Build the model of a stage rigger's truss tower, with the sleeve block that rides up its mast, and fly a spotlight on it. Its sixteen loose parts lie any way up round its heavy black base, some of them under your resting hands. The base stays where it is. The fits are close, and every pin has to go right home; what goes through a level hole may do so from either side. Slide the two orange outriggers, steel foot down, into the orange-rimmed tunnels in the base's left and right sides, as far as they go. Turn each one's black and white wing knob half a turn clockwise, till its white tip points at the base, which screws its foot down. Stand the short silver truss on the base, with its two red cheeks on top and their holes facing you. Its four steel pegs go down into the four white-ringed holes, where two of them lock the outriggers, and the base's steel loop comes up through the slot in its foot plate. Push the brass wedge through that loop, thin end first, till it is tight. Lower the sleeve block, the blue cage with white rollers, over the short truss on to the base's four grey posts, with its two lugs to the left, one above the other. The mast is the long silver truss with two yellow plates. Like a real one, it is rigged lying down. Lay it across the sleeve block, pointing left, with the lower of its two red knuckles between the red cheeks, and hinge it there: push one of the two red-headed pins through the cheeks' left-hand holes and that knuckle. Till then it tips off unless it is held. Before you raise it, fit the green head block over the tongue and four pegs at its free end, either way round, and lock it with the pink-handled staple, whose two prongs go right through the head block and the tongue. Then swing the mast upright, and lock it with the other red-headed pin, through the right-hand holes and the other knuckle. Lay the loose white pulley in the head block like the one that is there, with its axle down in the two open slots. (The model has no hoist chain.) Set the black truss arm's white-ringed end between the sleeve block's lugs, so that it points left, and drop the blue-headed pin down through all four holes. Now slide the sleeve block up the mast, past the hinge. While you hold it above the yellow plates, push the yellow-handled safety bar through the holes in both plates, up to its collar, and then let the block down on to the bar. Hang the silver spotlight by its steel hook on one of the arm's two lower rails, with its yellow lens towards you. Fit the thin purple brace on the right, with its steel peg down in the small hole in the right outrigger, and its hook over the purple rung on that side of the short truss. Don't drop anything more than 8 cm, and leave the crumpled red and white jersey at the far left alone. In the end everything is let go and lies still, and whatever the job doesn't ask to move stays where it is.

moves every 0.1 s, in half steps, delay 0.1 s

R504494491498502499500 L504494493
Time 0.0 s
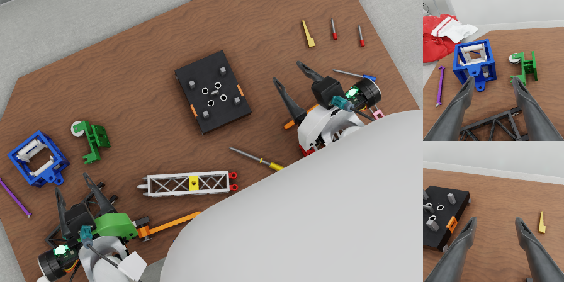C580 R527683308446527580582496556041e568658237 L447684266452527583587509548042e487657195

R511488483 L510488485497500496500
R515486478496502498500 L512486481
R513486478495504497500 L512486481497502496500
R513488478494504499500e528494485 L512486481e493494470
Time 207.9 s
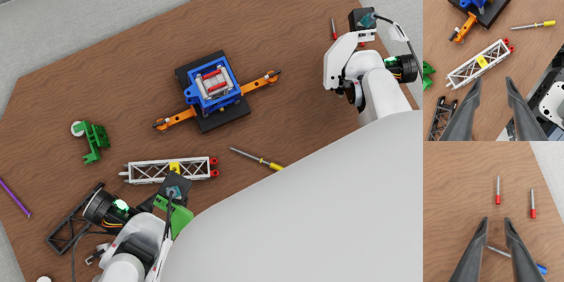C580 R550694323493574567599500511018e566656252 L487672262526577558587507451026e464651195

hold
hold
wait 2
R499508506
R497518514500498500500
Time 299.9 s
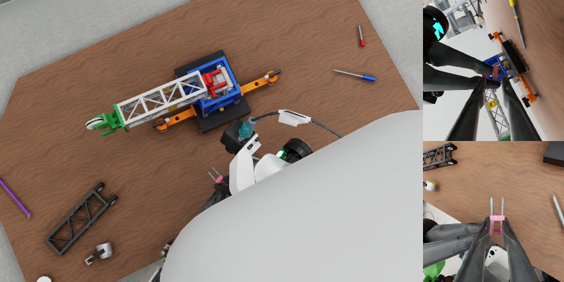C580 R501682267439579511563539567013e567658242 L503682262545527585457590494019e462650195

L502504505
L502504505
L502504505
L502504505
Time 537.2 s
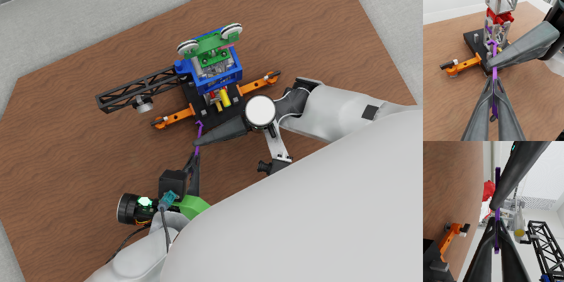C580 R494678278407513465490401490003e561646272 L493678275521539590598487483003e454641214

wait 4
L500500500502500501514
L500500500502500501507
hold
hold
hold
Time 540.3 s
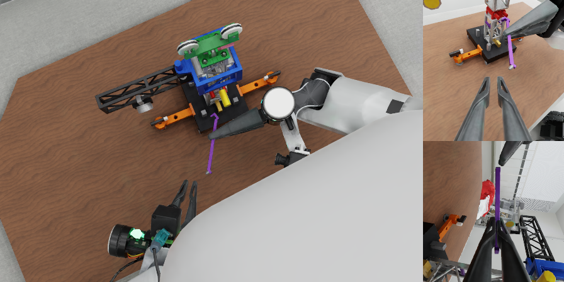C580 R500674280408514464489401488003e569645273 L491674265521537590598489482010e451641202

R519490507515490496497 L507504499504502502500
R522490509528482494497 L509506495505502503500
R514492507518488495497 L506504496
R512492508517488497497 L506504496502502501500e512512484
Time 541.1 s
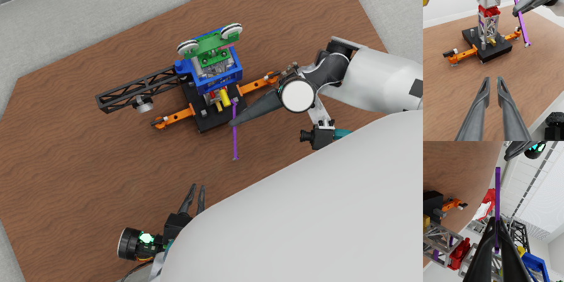C580 R507671285417533456488411456003e573638278 L494676264522533592598493479010e454645200

R516494517532480494497 L513512515504502502500
R515494519534480494497 L513512520e524520501
R515496519534480494497 L513512520504502502500e528522498
R513498520531480495497 L511514519
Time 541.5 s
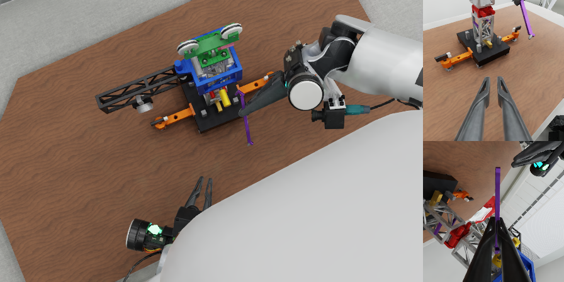C580 R511670289425549454492425434003e574634281 L497678267523531592597495477010e458647201

R513498520531480495497 L513512520502502501500
R513500520532482494497 L512510521
R511500519532482494497 L512510521504502502500
R508502520532480494497 L510510521
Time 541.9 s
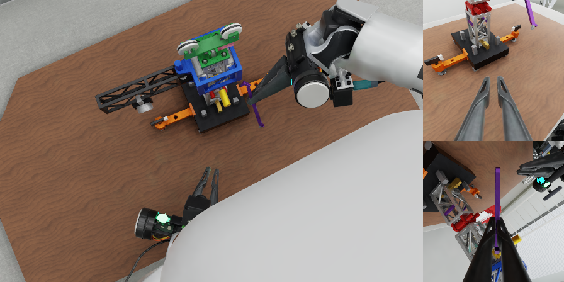C580 R513670293434562458499443418003e573631282 L499681271523530593597496477010e462650204

R508504520532478494497 L510508521e523512507
R508506520530478493497 L511508523504502502500e525512508
R506506519531480491497 L510512521
R504508520531480491497 L510510521
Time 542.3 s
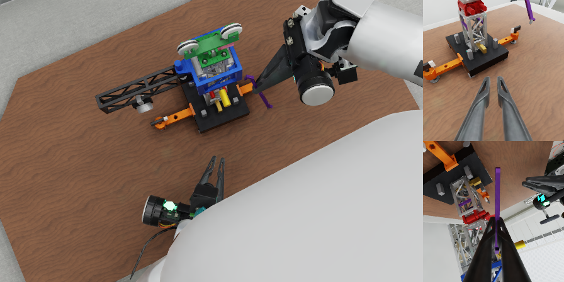C580 R515671298444575465509464407003e572629284 L501684275524528593597498476010e466652206

R502508519531478491497 L511508523503500499500
R502510519529480490497 L510508525
R500512518528480489497 L508508524502502501500
R497516516529480487497 L508506524
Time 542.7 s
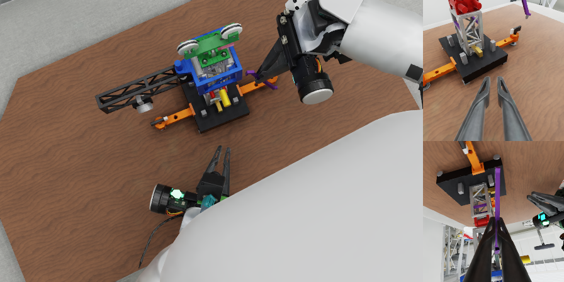C580 R516673302455586477521485403003e570628285 L504686279524527593597499475010e470654210

R496516513529480485497 L508506524504500502500
R495518511525480486497 L509506522
R493518510522482486497 L507506521
R493514505517488488497e481486506 L505502516503502499500
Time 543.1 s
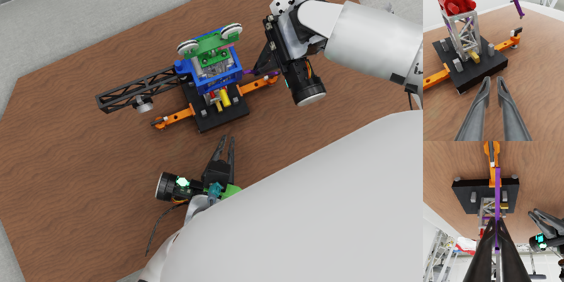C580 R516677306467594490534502406003e566628285 L505688284524526593597500475010e474654214

R493514501507494495497e483484507 L504500511
R492514503 L501500507
R491514500 L499500506
R492514498501498498497 L500500504
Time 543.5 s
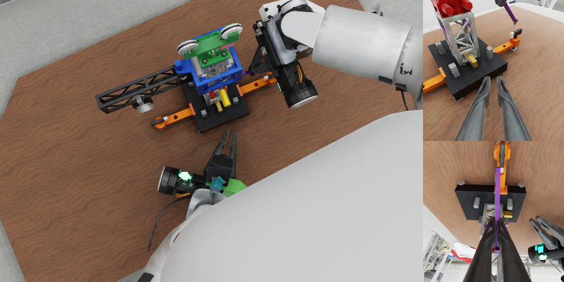C580 R514679307471595494537506407003e563627286 L506688285525525593597501474010e476654216

R493514496 L502500505
R493512496e487488505 L502500505
R495512497e486484506 L500498504
R495506502 L500498504
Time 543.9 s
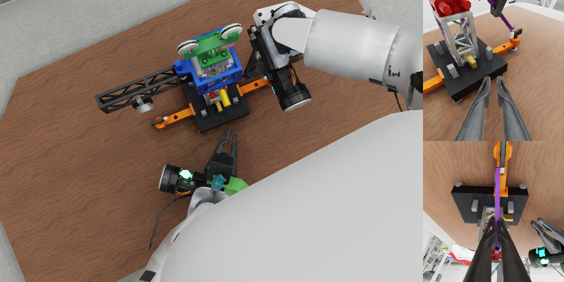C580 R513682307471596494537505407003e560627286 L506689286525525593597501474010e476654217

R495506497503498499497 L500498504
R495508497 L500500504
R496508498
R497508496
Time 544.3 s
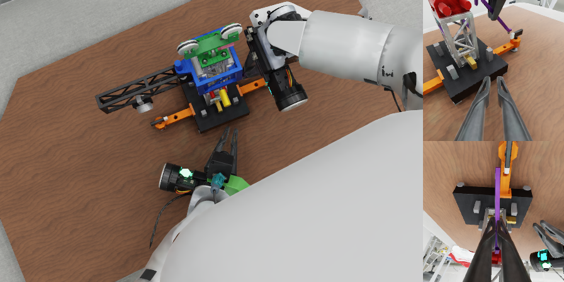C580 R512683307472596496538507408003e558626286 L506689287525525593597500474010e477654217

R497508496e487488503
R497508496e485486504 L500500504
R496502503
R496504500
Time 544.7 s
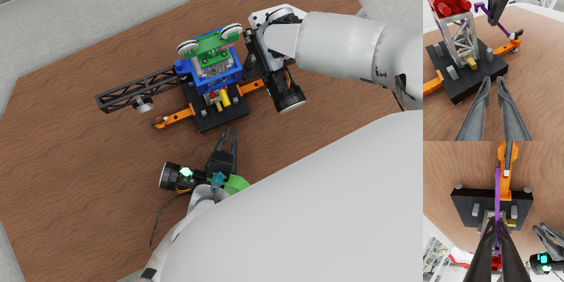C580 R512685307472596495538507408003e557625286 L506689287525525593597500474010e477654217

R495506497 L501500503
R497508496
R497508496501498498497
R497508496
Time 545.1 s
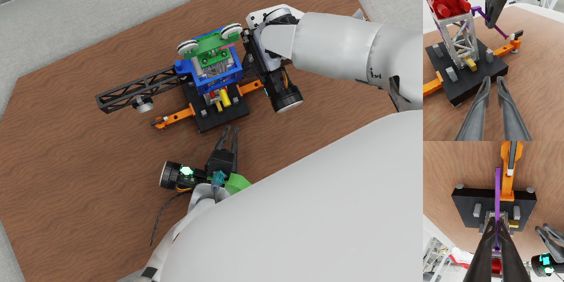C580 R511686307472596496538507408003e555625286 L507689287525525594597500474010e477654218

R497506496 L501502503
R499504497e490492502
R499504497e490490502
hold
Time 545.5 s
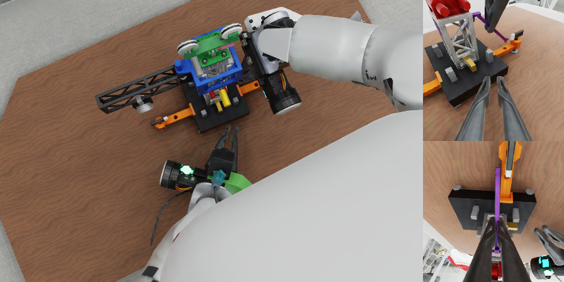C580 R511687307472596496538507408003e554625286 L507689288525525594597500474010e478654218

hold
hold
hold
hold
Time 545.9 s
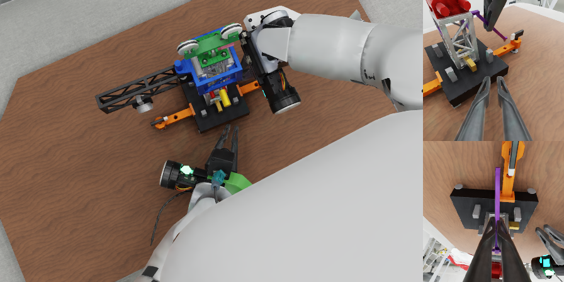C580 R511686307472596496538507408003e554624286 L507689288525525594597500474010e478654218

hold
hold
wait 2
R498498499
R497496496
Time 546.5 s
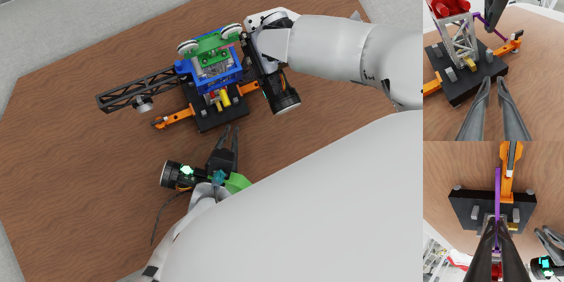C580 R511687307472596496539507408003e554624286 L507689288525525594597500474010e478654218

R497498496
R499498497
R497498496500506500497
R496498498500510500497
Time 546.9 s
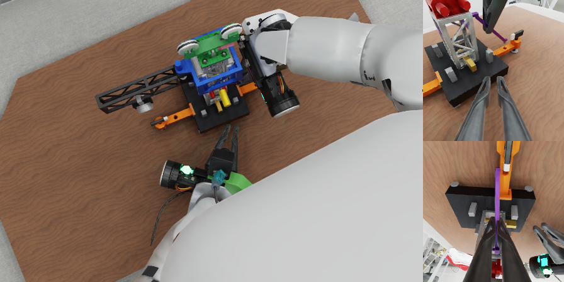C580 R510686306473596496538507408003e554624286 L507689288525525594597500474010e478654218

R496498498500510500497
R495498496500512500497
R495498496500512500497e495490502
R495500497499510502497e493490501
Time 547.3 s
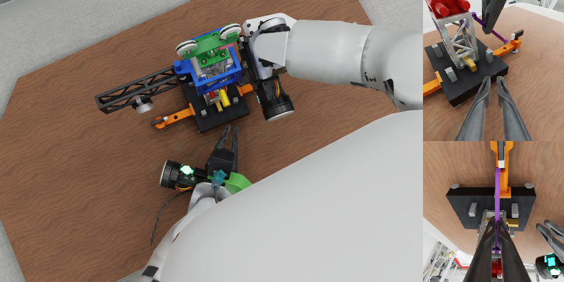C580 R510686305473596498530507405003e554624286 L507689288525525594597500474010e478654218

R495498497500510500497
R495498497500512500497
R495498497500510500497
R496498498500506500497
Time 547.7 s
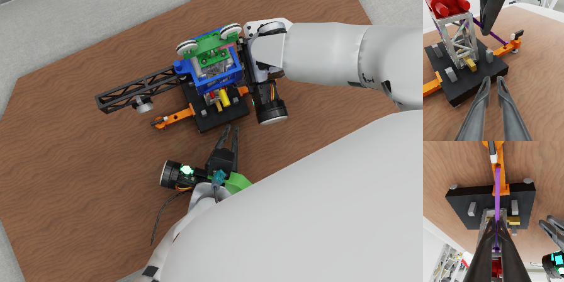C580 R509686304473596500523507403003e553623286 L507689288525525594597500474010e478654218

hold
hold
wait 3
R497502501
R499504502497502501497
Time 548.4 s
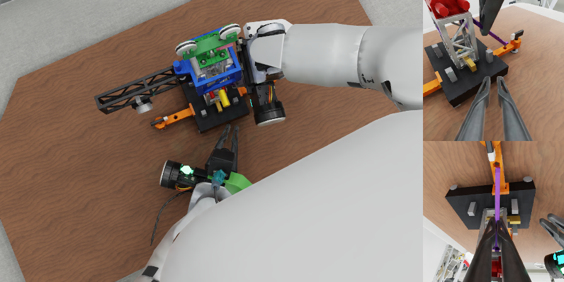C580 R509686304473596501521507402003e553623286 L507689288525525594597500474010e478654218

R501504503
R504504502
R503504499
R503504499
